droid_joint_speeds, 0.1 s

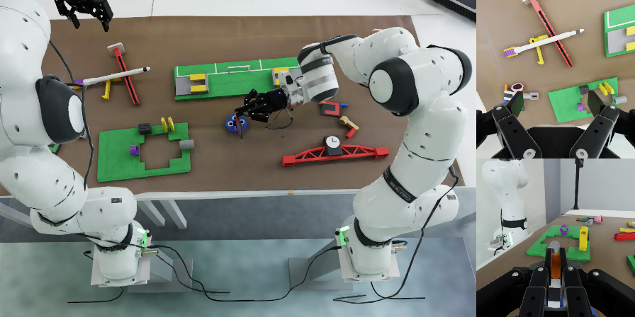R joints 1 25 18 -129 85 96 -152, 372 9 117, -34 94 1, 94 34 -1, 11. L joints 2 -1 -2 -96 1 92 12, 541 447 329, -7 3 -100, -16 -99 -2, 88. Camera -249 16 1089, 42 0 -91, -2 -100 -1

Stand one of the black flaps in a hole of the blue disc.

[0.00, -0.02, 0.00, -0.01, 0.01, 0.01, -0.01, 0.97, 0.00, 0.00, 0.00, 0.00, 0.00, 0.00, 0.00, 0.00]
